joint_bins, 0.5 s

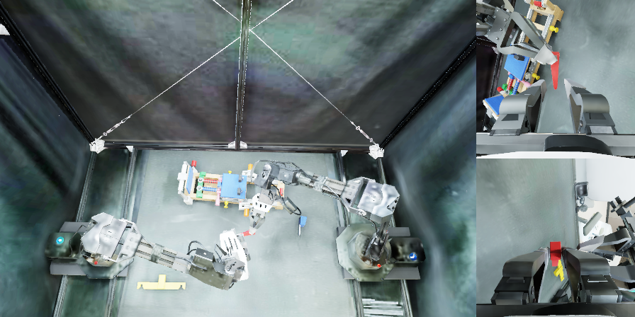R joints -30 17 6 51 85 153, 42 -49 170, -76 21 -61, -59 17 79, 13. L joints -16 21 -10 39 81 141, 2 -16 192, 60 -18 -78, -79 -32 -53, 24. Camera -215 28 1236, 44 -2 -90, 1 -100 3

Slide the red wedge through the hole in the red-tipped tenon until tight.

108 111 153 122 106 96 0 128 128 128 128 127 128 104
